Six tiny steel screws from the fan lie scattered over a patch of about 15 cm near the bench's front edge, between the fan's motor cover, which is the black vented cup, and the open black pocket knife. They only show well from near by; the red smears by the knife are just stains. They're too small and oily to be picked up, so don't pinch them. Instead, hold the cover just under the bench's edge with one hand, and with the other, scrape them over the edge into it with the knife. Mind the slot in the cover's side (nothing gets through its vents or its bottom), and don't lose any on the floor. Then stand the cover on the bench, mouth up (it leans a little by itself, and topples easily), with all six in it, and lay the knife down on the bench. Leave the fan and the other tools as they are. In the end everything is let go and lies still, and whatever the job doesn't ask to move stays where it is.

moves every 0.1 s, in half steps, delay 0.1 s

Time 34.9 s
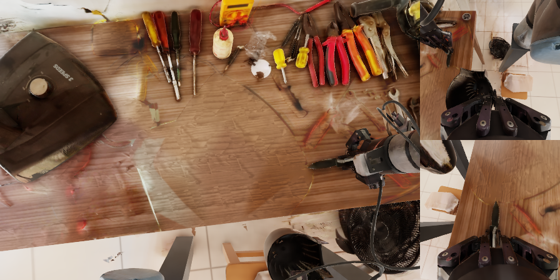C584 R587683258483598495474500597023 L545650200524597509513505401005

L449490665529498483495
L448506672529498483495
L446516674530498485495
L445518675532498483495
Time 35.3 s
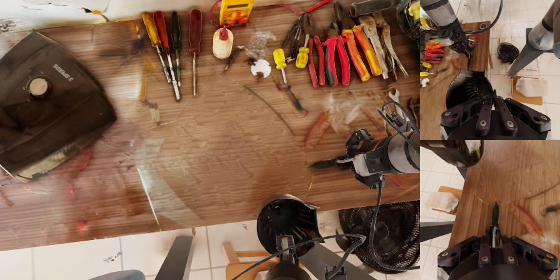C584 R587684258483598495474500597023 L541649217530594519514515402005

L447526664530498485495
L450534652528498485495
L461544616521500489495
L470552583515500492495
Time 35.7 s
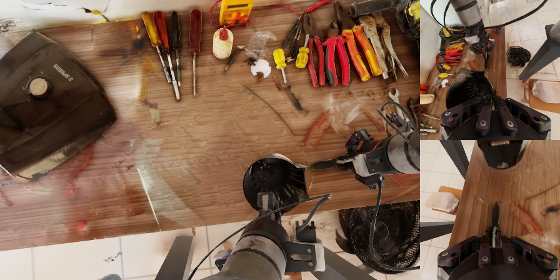C584 R587684257483598495474501597023 L535652237536588530516526405005

L480550552510500495495
L487546529
L492536514
L496528507
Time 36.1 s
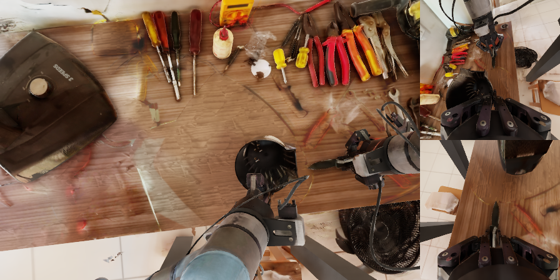C584 R587684257483598495474501597023 L533658243538586533517529406005

L497518503
L499512501
L500506500
L500504500
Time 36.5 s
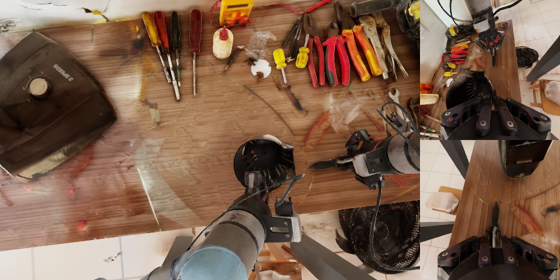C584 R587684257483598495474501597023 L533660243538586534517529406005

hold
R500498500500498500540 L499502499500500500540
R500498500500498500540 L499500499500500500540
R500498500500498500540 L499500499500500500540
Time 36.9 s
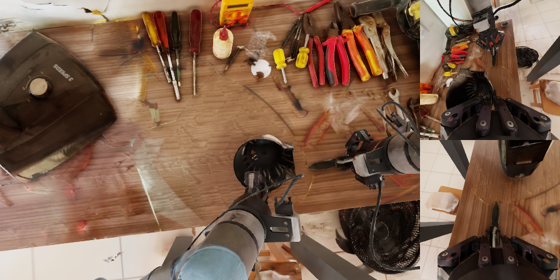C584 R587684257483598495474501596023 L533660243538586534517529406005

R500496500501500501540 L499498499500500500540
R500494503503500500540 L499496499500500500540
R500494503503500500540 L499496499500500500540
R500482503500500500532 L494484495500500500540
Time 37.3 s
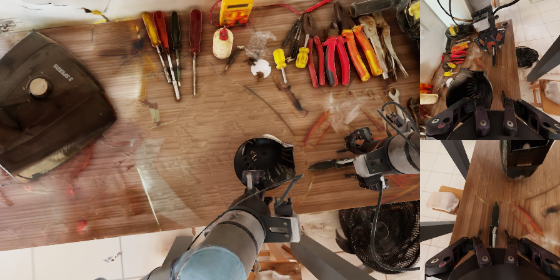C584 R587683258483598495473500596063 L532660243538586534517529406049

R500472500500500500524 L490474491500500500540
R500446500500500500524 L479454481500500500534
R500424500500500500515 L472434474500500500520
R500408500 L465420470500500500505
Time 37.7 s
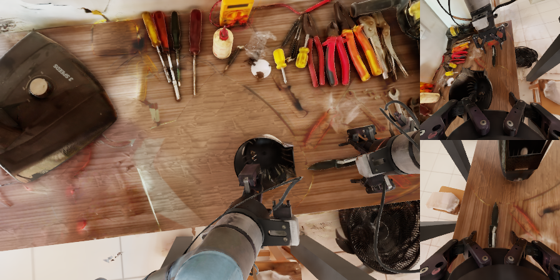C584 R587678257483598495473500596087 L530655241538586533517529406086

R500396500 L462410468
R500408500 L466420472
R500422500 L472432474
R500448500 L482452484
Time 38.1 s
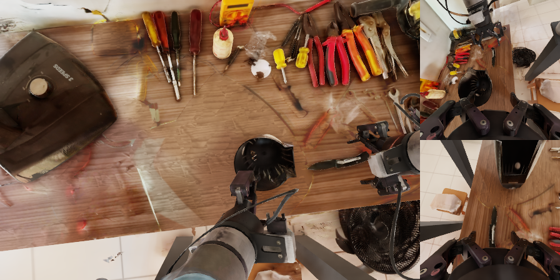C584 R587668257483598495473500596087 L526646238538586533517529406087

R500468500 L490470491
R500482500 L496482496
R499492501 L499490499
R499496501 L500494500
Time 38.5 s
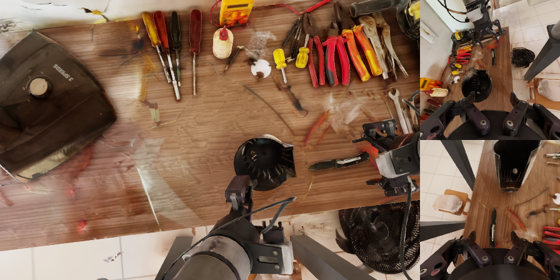C584 R587664257483598495473500596087 L525643236538586533517529406087

L501496501
L503496500
hold
hold
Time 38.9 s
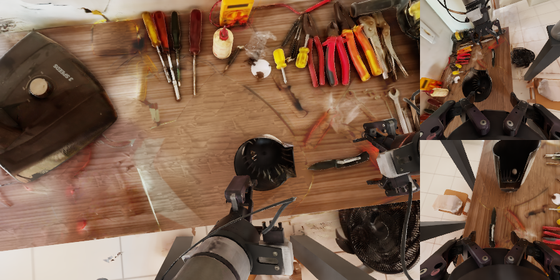C584 R587663257483598495473500596087 L525643236538586534517529406087

hold
hold
hold
hold
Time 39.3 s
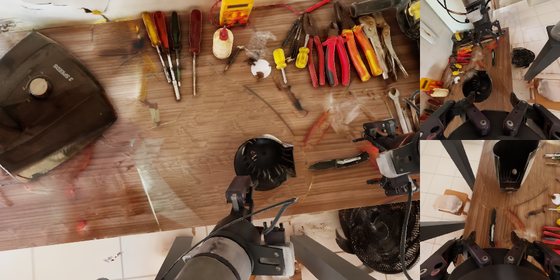C584 R587663258483598495473500596087 L525643236538586534517529406087

hold
hold
hold
hold
